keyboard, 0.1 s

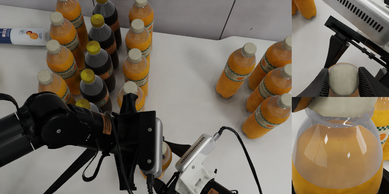R 22 671 120, -72 38 59, 63 1 77, 65. L 20 581 124, 67 74 -2, -1 -2 -100, 29. Camera 865, 0 93 36, 100 0 0

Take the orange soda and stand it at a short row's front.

R> a2 r6 w1 i1 j1 z31 L> a1 f4 s1 j1 x13
